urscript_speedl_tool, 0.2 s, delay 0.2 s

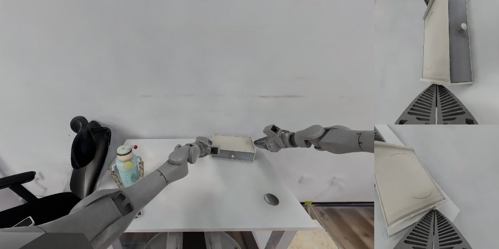R 399 509 742, -30 59 75, 63 -47 62, 0. L 133 510 747, 41 41 82, -6 90 -42, 0. Base. Camera 585, 0 46 89, 100 1 0

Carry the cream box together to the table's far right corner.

speedl(in_tool([0.036, -0.026, 0.013, 0.04, 0.07, -0.01]), a=5) # right
rq_move(255) # right
speedl(in_tool([0.033, 0.005, -0.001, 0.00, 0.04, 0.01]), a=5) # left
rq_move(255) # left
set_base([0.000, 0.000, 0.00])
